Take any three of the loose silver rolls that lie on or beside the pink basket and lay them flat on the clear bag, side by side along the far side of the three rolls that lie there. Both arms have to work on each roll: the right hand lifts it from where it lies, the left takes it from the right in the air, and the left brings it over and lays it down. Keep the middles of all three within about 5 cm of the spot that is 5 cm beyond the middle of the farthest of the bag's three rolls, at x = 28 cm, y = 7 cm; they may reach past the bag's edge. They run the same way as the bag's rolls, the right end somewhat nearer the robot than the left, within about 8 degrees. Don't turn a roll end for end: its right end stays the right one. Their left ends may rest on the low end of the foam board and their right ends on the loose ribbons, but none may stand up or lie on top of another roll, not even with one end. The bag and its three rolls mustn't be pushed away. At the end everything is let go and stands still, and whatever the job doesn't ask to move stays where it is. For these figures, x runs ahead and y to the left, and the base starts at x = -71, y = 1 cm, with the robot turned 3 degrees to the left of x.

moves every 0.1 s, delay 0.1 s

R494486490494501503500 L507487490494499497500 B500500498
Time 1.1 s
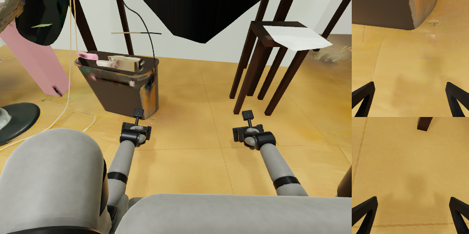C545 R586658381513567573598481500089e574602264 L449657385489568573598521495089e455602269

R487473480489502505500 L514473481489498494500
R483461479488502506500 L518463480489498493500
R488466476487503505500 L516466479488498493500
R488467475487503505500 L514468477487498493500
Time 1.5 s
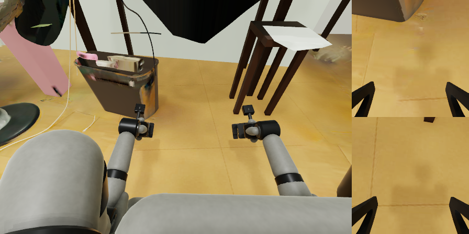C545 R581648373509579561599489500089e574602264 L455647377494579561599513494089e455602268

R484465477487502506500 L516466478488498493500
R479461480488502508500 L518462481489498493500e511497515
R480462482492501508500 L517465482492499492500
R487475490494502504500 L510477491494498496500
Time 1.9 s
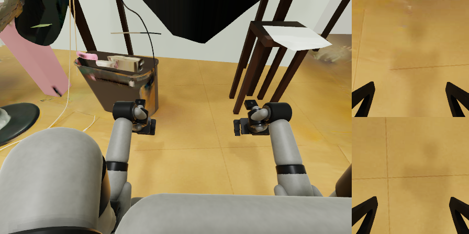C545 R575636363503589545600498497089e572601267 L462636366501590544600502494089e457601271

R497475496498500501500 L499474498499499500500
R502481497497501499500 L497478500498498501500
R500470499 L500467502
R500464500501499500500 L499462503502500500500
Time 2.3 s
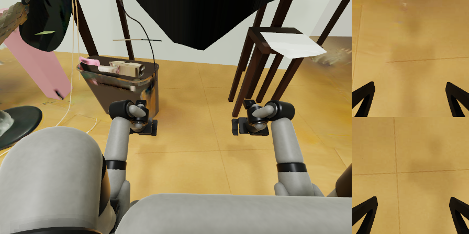C545 R573636361501591542600500496089e572601268 L463637364502592540600500495089e457601271

R499471500499500500500 L499468503500500501500
R499467500 L499467501
R501464500502499500500 L499464502502500500500
R500471499499501499500 L500469502500499500500
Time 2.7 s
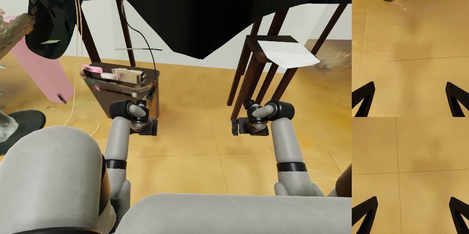C545 R572636362501591542600501497089e572601268 L463636364502591540600500495089e457601272

R500468499 L500468501
R501465499501499500500 L498463501502500500500
R498471499499500500500 L499468501500499501500
R499468498 L499467501
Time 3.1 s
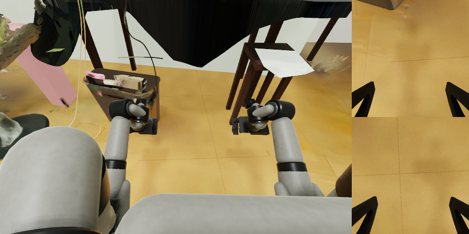C545 R572635362501590543600500497089e572601268 L463635364503591541600500495089e457601271

R502465499501499500500 L498465501501500500500
R500471499498500500500 L499469502499499500500
R500468498 L499467501
R501465499501499500500 L498463501502500500500
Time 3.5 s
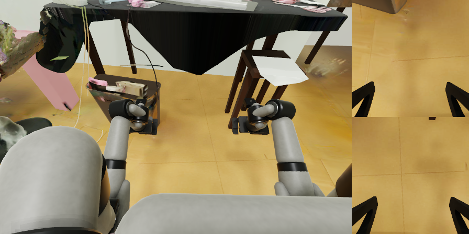C545 R572635362501591542600501497089e572601268 L463636364503591540600499495089e457601271

R500471498498501499500 L499467502500499501500
R502470499500500499500 L498468502500499500500
R501478497497501499500 L498478500498498501500
R499471498 L499468501
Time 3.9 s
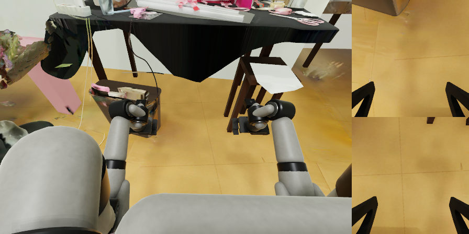C545 R573635362501591542600500496089e572601268 L463636364502591540600500495089e457601271

R500465500501499500500 L499462502502500500500
R498471499499500500500 L500469502500500500500
R498468499 L500468501
R500464499501499501500 L499464502502500500500
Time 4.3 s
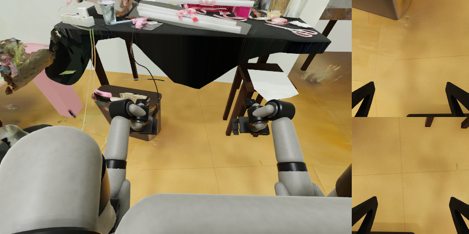C545 R573636362502591542600500496089e572601268 L463636364502592540600499495089e457601272

R499471499499501500500 L500469502500499500500
R500468499 L499468501
R501465499501499500500 L499464501502500500500
R498471499499500500500 L500468502500499501500
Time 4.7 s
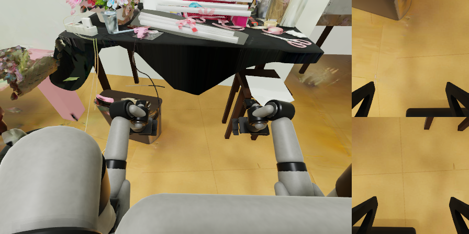C545 R573636362501591542600500496089e572601268 L463636364502592540600500495089e457601272

R500468499 L499467501
R502464499501499500500 L498465501502500500500
R499471499499500500500 L500468502500499500500
R502469499500500499500 L500467501
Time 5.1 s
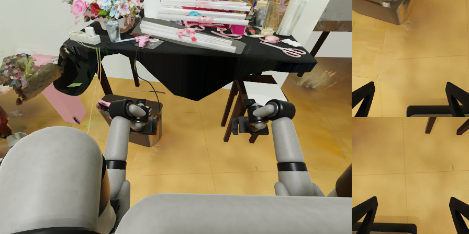C545 R572635362500591543600502497089e572601268 L463635364502591541600500495089e457601271

R502478498498501498500 L499477500
R499471499 L499468502
R500465500502499500500 L499463503502501500500
R498471499499500500500 L499470502500499501500
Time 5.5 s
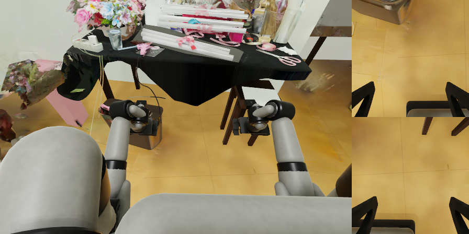C545 R573636362502591542600500496089e572601268 L463637364503592540600499495089e457601271

R498469499 L499466502
R501465499501499500500 L498462502502500500500
R499471499499500500500 L500468502500500500500
R498468498 L499468500
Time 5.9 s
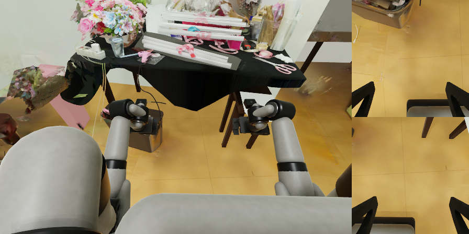C545 R573635362502591542600500496089e572601268 L463635364503591541600499495089e457601272

R500465499501499501500 L498464501502500500500
R500471499499501500500 L499469502500499501500
R499469498 L499468501
R501465499501499500500 L499464501502500500500
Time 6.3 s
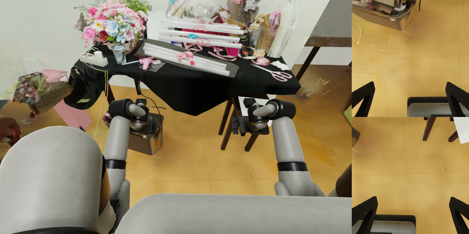C545 R573635362501591542600501496089e572601268 L463636364502591541600500495089e457601271

R499471499498500499500 L501468502500499500500
R500468498 L500467501
R501465499501499500500 L499464501501501499500
R500471498498501500500 L499468502499499500500
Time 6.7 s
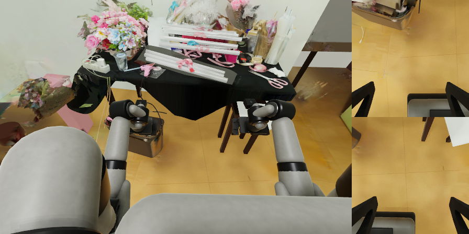C545 R573635362501591542600501496089e572601268 L463636364503591541600499495089e457601271

R500469499500500499500 L497468502500499501500
R500478498498501499500 L498476501499498501500
R500471498 L500468502
R500465500501499500500 L499463502502500500500
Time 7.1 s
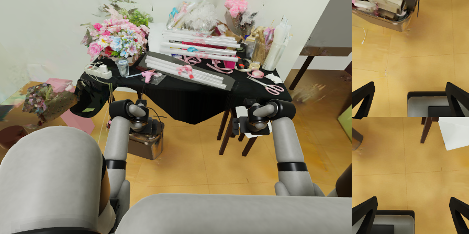C545 R573636362502591542600500496089e572601268 L463636364502592540600500495089e457601271

R498472499499500500500 L499470501500499501500
R499468499 L499468501
R501464499501499500500 L498464501501500500500
R499471499499500500500 L500468502500500500500
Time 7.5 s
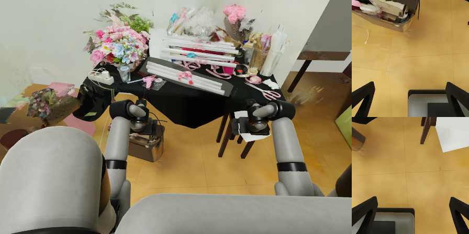C545 R573636362501591542600501496089e572601268 L463636364502591541600500495089e457601271

R500468498 L499467501
R502464499501500499500 L498463501502500500500
R500471499498501499500 L499469501499499501500
R500469498 L499468501
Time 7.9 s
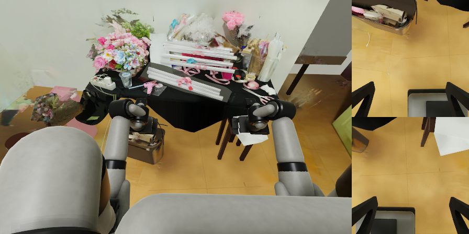C545 R573635362501590543600501496089e572601268 L463635364503591542600500494089e457601271

R501465499501499500500 L498464501501500500500
R499470499498500500500 L500468502500499500500
R499468498 L499467501
R501465499501499500500 L498464501501500500500
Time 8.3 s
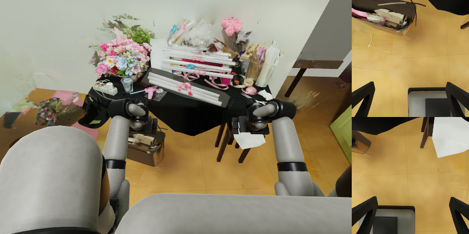C545 R573635362501590543600501496089e572601268 L463635364503591541600500494089e457601271

R500471498498501499500 L499468501499499501500
R498479496497496497500 L501479500498505503500
R495486494496490495500 L503484500498512505500
R495485494497487494500 L504483501499516506500
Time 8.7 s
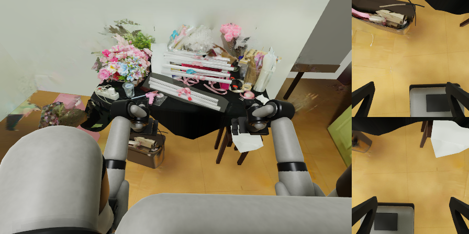C545 R571636361500591541600500500089e574600268 L465637364503592539599501489089e454600272

R500487494498488493500 L499484502500516507500
R499487494498487493500 L503484502501517506500e469476506
R498488494498486493500 L502485502501516506500e471476507
R498486496499487493500 L501485503501516507500
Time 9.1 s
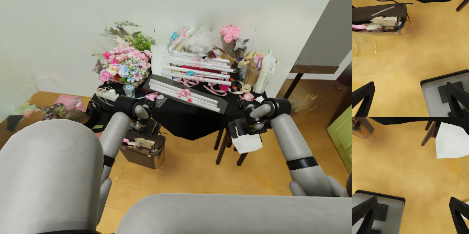C545 R569635359500593538598493518089e583595269 L467635363505593537594509466089e442593274

R498486496499487494500 L502485503501517506500
R496487495498487495500 L502484503501517506500
R497487495498487494500 L502484503500516506500
R497487495499487494500 L503483504501516506500
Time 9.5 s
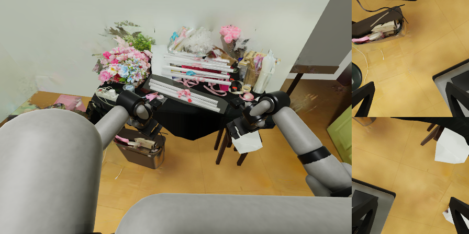C545 R566631358501594535592486535089e593587272 L469632362506593535582516445089e431580278

R497487495499486494500 L502483505501516506500
R498487496499487495500 L499484504501516506500e482451513
R498485497499487494500e516471509 L500483505501516506500e486452512
R498485497500487494500e514469509 L499482506501516506500
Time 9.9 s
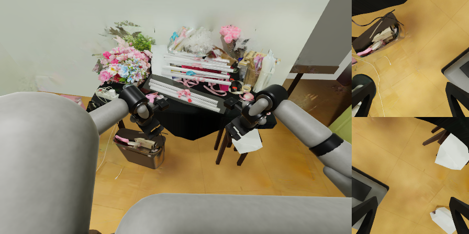C545 R563627356500594533583482553089e600576275 L472628361508594532565520426089e424565283

R497487496499487494500 L501482507502517506500
R498487496499488494500 L502483505502516506500
R499485498499488494500 L502483505501516506500
R500486498499488494500e508455510 L503483505501517506500
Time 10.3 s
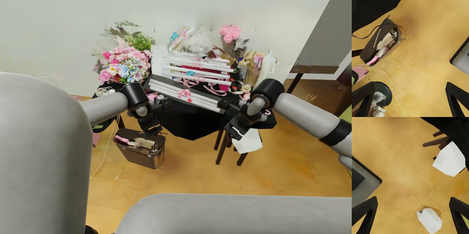C545 R559623354501595531570477568089e604564279 L474624361508595530544524413089e422551285

R501486498499488494500 L503483505501517506500
R502485499499488494500 L503484505501516505500
R501485499500488494500 L503484504501516505500
R500487498499489494500 L503485503501517506500
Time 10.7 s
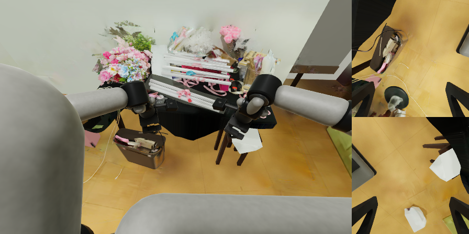C545 R556618352502596529554475580089e605549283 L476619361508596528520526406089e422541287

R499487498499489495500 L504485503501517506500
R498487498499488495500e496463503 L504485504501517506500
R498486498499487495500e495463503 L504485503501517506500
R499485500499488494500 L503486502500517506500
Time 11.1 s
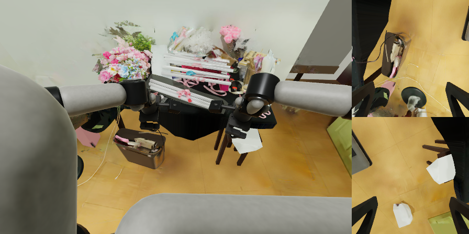C545 R555615349504596526537474589089e604537285 L478615361507596526495526404089e423535287

R495485499500488495500 L503486502500517506500
R496489501500493497500 L501490503501509503500
R495496499499497500500 L499494502
R495499500 L499497501
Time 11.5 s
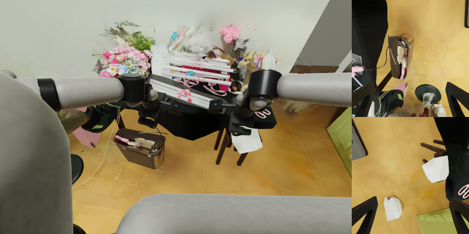C545 R555611349507596526525473593089e603528285 L480612361506597525477526406089e423530286

R497501499 L499497502
R497500499 L500498502
R497500499 L500498501
R497500499 L501498501
L500498501
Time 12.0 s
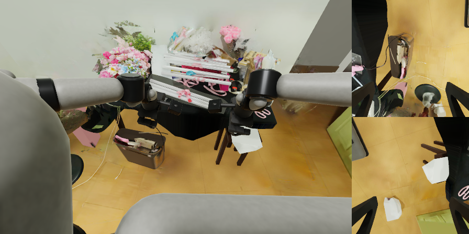C545 R554611349506596526525473593089e603528285 L479612361506597525477526406089e423530286

hold
hold
B505501499
B510502498
B515503497
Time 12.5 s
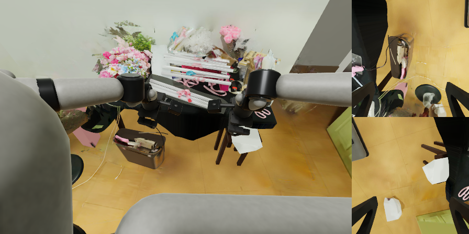C545 R554611349506596526524473593089e602528285 L479612361506597525477526406089e423530286

B518504496
B518504496
B518505496
B518505496
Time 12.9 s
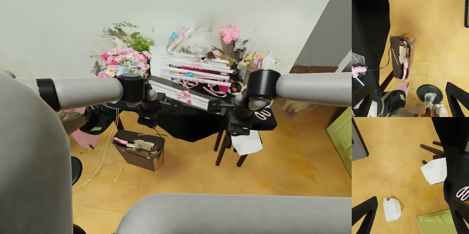C545 R554611349506596526524474593089e602529285 L479612361506597525477526406089e423530286

B518505496
B519505496
B519505496
B519505496
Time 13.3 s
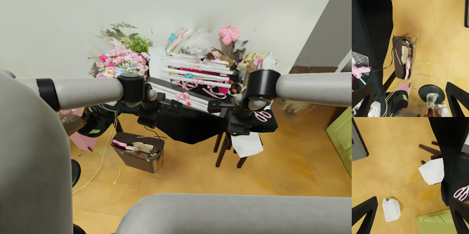C545 R554611349506596526524474593089e602529285 L479612361506597525477526406089e423530286

B519505496
B518505496
B518505496
B518504496
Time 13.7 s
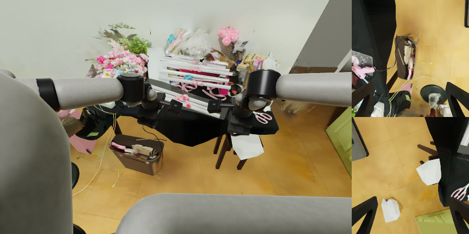C545 R554611349506596526524474593089e603529285 L479612361506597525477526406089e423530286

B518504496
B519504496
B519505496
B519505496
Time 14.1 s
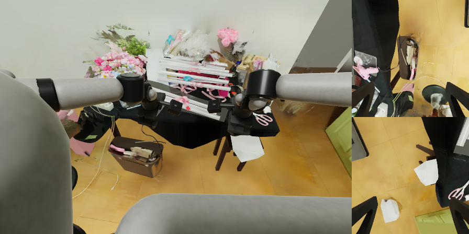C545 R554611349506596526524474593089e602529285 L479612361506597525477526406089e423530286

B519505496
B518505496
B518505496
B518505496
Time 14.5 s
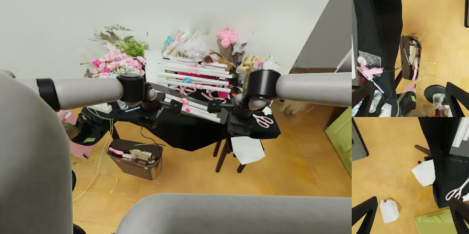C545 R554611349506596526524474593089e603529285 L479612361506597525477526406089e423530286

B518505496
B519505496
B519505496
B519505496
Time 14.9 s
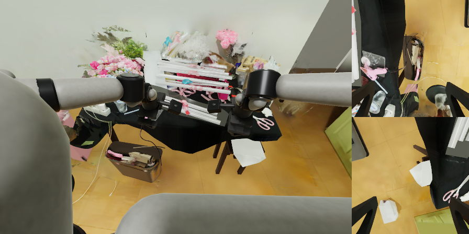C545 R554611349506596526524474593089e602529285 L479612361506597525477526406089e423530286

B519505496
B518505496
B518505496
B518505496
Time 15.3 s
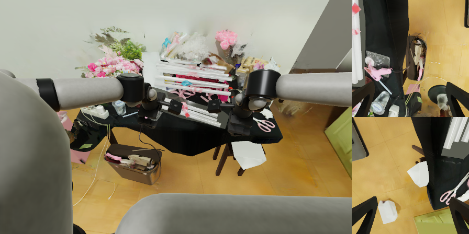C545 R554611349506596526524474593089e602529285 L479612361506597525477526406089e423530286

B518505496
B519505496
B519505496
B519505496
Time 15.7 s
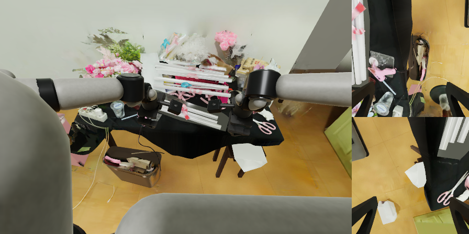C545 R554611349506596526524474593089e602529285 L479612361506597525477526406089e423530286

B519505496
B518505496
B518504496
B518504496
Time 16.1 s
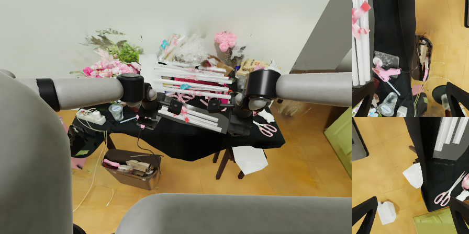C545 R554611349506596526524474593089e603529285 L479612361506597525477526406089e423530286

B518504496
B519505496
B519505496
B519505496
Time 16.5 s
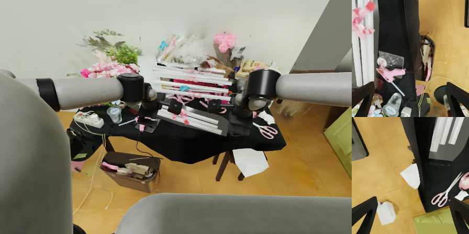C545 R554611349506596526524474593089e603529285 L479612361506597525477526406089e423530286

B519505496
B518505496
B518505496
B518505496
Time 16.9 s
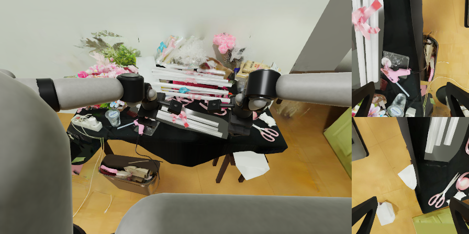C545 R554611349506596526524474593089e603529285 L479612361506597525477526406089e423530286

B518505496
B519505496
B519505496
B519505496
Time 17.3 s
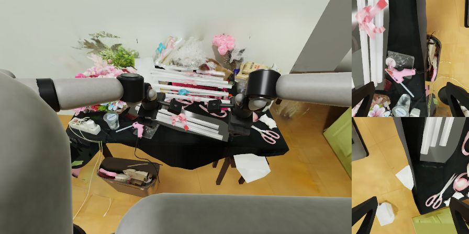C545 R554611349506596526524474593089e602529285 L479612361506597525477526406089e423530286

B519505496
B518505496
B518505496
B518505496
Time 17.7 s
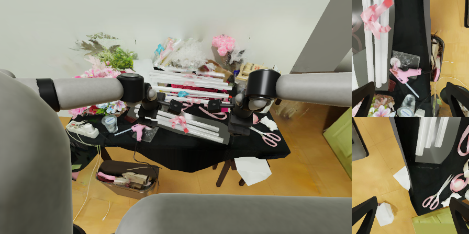C545 R554611349506596526524474593089e602529285 L479612361506597525477526406089e423530286

B518505496
B518505496
B519505496
B519505496
